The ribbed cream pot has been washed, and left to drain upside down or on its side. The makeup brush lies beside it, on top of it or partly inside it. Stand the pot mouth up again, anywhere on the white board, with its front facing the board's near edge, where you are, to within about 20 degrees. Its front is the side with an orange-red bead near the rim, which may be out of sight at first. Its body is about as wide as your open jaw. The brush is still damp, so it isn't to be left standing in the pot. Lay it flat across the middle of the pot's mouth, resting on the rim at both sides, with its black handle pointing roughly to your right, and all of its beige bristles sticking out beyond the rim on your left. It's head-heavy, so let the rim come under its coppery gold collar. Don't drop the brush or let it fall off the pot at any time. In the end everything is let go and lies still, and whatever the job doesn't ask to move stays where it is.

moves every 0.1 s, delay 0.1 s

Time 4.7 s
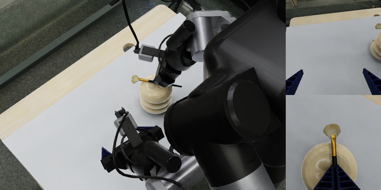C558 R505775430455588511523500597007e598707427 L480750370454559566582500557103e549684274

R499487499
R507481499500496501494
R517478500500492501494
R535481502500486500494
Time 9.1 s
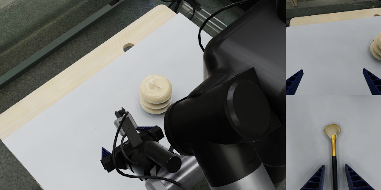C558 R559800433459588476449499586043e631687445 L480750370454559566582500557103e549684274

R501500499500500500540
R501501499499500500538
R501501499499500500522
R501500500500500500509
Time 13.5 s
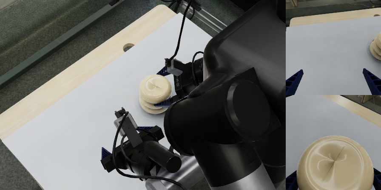C558 R504784427414551496496500600103e618706425 L480750370454559566582500557103e549684274

hold
hold
hold
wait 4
R500500500500500500467 L504497505503505501460
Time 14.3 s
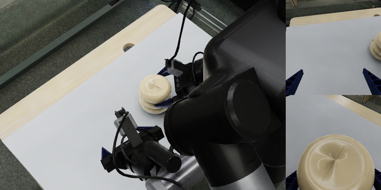C558 R505785427414551496495500600103e618706425 L480750370454559566582500557103e548683274

R500500500500500500467 L508494510505510502460
R499483499498501499469 L510495511505512503460
R498465499496502498470 L511495511506512503473
R493459500488506496470 L511495510505512503486
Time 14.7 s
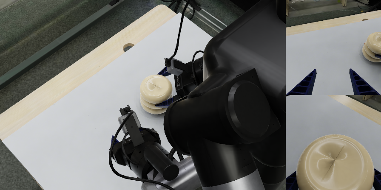C558 R505781426416553495495502600101e619706422 L483747374462553576589499545053e539681269

R491464500481508493490 L510495510505512503500
R487469498475510490490 L510494512506512502500
R485473497471511487490 L510495511505512502500
R483472497470512487490 L510495511505512503500
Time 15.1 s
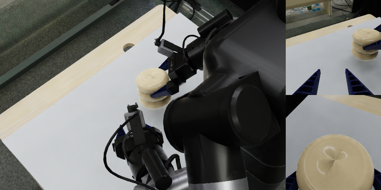C558 R502769423424563486511533594101e616708419 L487744379474545586596500529044e525679264

R483473498470512487490 L510494511506512503500
R484476497470511487490 L510495511506511503500
R484476498469512486490e464490526 L511495511506511503500
R485477498469512486490e466487526 L511495510505512502500
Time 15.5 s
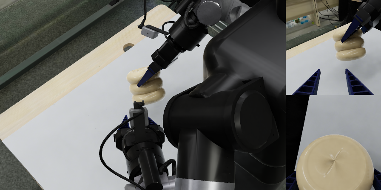C558 R495757419436569465541569560101e599707426 L492741384489534593599504510044e509677265

R486478498470511486490 L510495510505512503500
R486478496469512485490 L509494511506512503500
R485476496469512485490 L510494511506512503500
R485477497469512486490 L510495510505512503500
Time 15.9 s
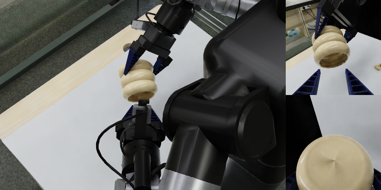C558 R490749417444563447562575523101e587702432 L496738388503527596600507495044e498676268

R485477496468512486490e475483514 L510495510505512503500
R492487498481507492490e487488511 L505498506503507502500
R499500503497501497490 L501500502
hold
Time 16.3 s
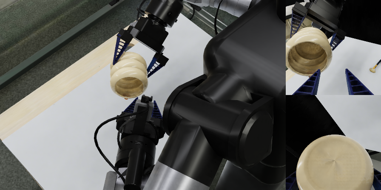C558 R485742415446552434575566490101e578697436 L499737392514522597598511484044e489676272

hold
hold
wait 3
L480496507502492508500
L461491514505484515500
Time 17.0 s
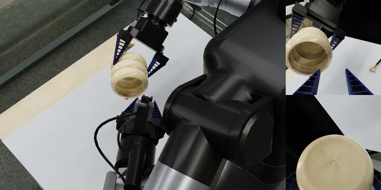C558 R485742415446553434575565491101e578697436 L497737392511522597598513485044e491678272

L456489516506482515500
L457491517505482514500
L468496522503487510500
L478501526502491506500
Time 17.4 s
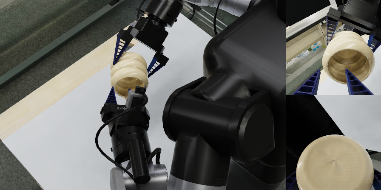C558 R485742415446553434575565491101e578697436 L480733399484515598593535509044e507689274

L488503529501496503500
L496506529
L499504517
L500502505
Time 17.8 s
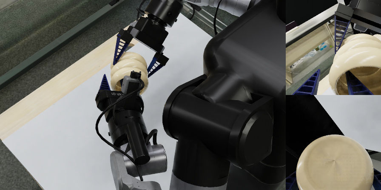C558 R485742415446553434575565491101e578697436 L476734410479514597591538515044e510698282

L500502500
hold
hold
L500501500500499500460
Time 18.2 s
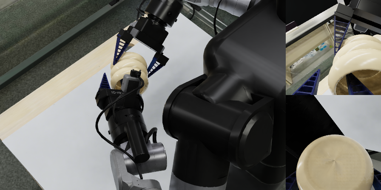C558 R485742415446553434575565491101e578697436 L476734410479514597591538515044e510699283

L500501500500499500460
L500502499500500500470
L500501499500500500485
L500501499500500500485
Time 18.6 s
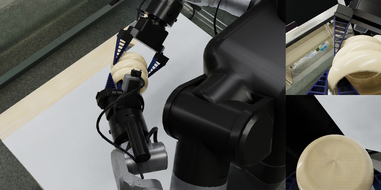C558 R485742415446553434575565491101e578697436 L476734411478513597591538515015e511699283

L500501499500500500485
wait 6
R500500500500501500514
hold
hold
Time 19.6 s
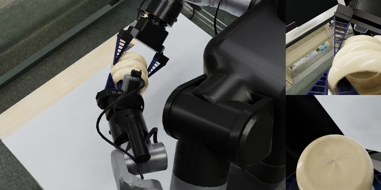C558 R485741415446553434575565491102e578697436 L476734411478513597591538515015e511699283

hold
hold
hold
R513489515
R525477529
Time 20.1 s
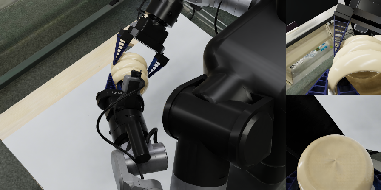C558 R486741416446553434575565490103e579697436 L476734411478513597591538515015e511699283

R531480532504497502500
R533488525506493503500
R535506515512486506500 L498513497488493495490
R536521509518480509500 L496526494476486489490
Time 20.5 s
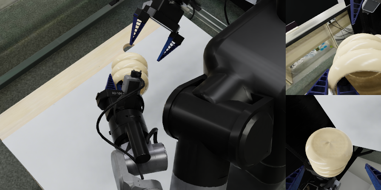C558 R499735429448555435572569501103e587695443 L476737410476518595591537515014e513700284

R539533501521476510500 L497522494475484487490
R540537499523475511500e524500505 L495522494475484487490
R540538497523474511500e528501503 L495523495474483487490
R540539498523474511500 L496521497475483488490
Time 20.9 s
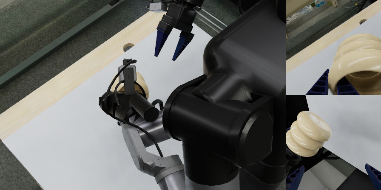C558 R514747431459567439550573547103e595694445 L474751405465560572593526524014e526707297

R540539498523474511500 L497522497475484487490e478516560
R540538498523474511500 L497526496474484487490e462510561
R539537497523474511500 L494527497474486489490
R540537496523474511500 L498529498475486488490
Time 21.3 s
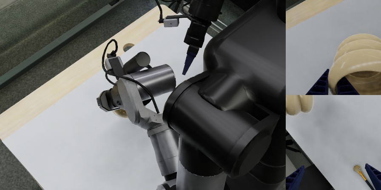C558 R530763433466580451511555583103e609696443 L473762402467588534590519538014e519713322

R540537496523474511500 L497533495476486489490
R540537496522475511500 L497535495478488490490e467486547
R540537495520476510500 L498533495484491492490e472486534
R541538495519478509500 L496530495488494495490
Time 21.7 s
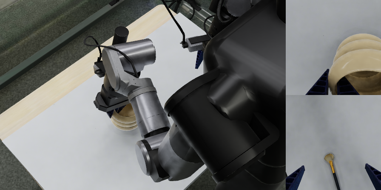C558 R545779435465588468469521593103e626696438 L473776399480598498585518549014e509710343

R541538495514484507500 L499517498494497497490
R542539494509490504500 L501504501
R527524497504496501500 L502499503e489498498
R511508496e503495504 L502499502e490498498
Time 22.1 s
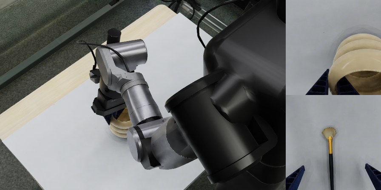C558 R560793435461590478449499586103e638693431 L472782398484598490584519551014e505707348

Re499496508 L498499501
L500499502
R500501498 L500499502
L500499502
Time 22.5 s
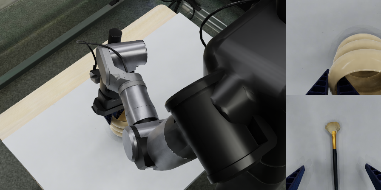C558 R562794434462590478449499586103e639692432 L472782398484598490584519551014e502707347

L500499502
L500499502
L500499502
L500499502
hold
R501500499500499499460 L501502501
R501500499500499499460 L501504501
R500500500500500500460 L500504500
R500500500500500500460e499492513 L500504500e486496497
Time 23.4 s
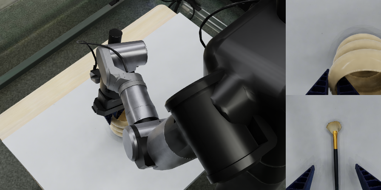C558 R562795434463590477448500585064e638692433 L472783398484598490584519551014e502707347

R500500500500500500472e498490516 L500505500e483496497
R501500501500499500489 L497504498
L500504499
R500500500 L500500500
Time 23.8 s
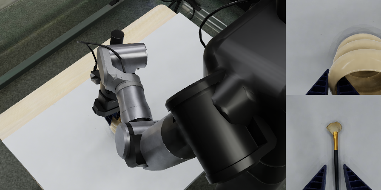C558 R562794434462590477448500585030e638690437 L472785399484598490584519551014e498706347

L500500500
hold
hold
hold
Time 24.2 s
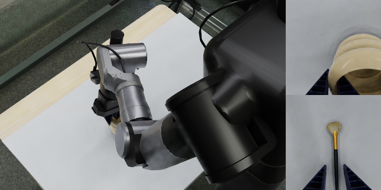C558 R562794434462590477448500585030e637690437 L472785399484598490584519551014e498705347

R499503500
R497505499
R497505500
R497505500e494498509
R497506500e492498510
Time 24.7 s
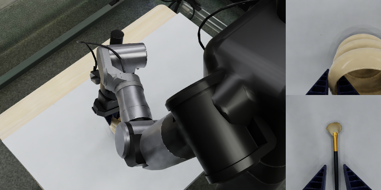C558 R561796434462590477448500585030e636691436 L472785399484598490584519551014e498705347

R499504501
R500504501
R499505500
R499505499
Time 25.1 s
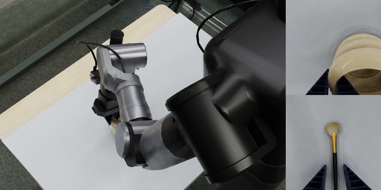C558 R560798434463590477448500585030e634690439 L472785399484598490584519551014e498705347

R499504500e494497509
R499504500e494495510
R502504502
R501503501
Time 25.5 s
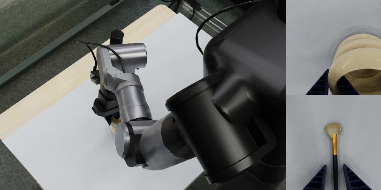C558 R560800433462590477448500585030e633690441 L472785399484598490584519551014e498705347

R500503501
R500500500
R500500500
hold
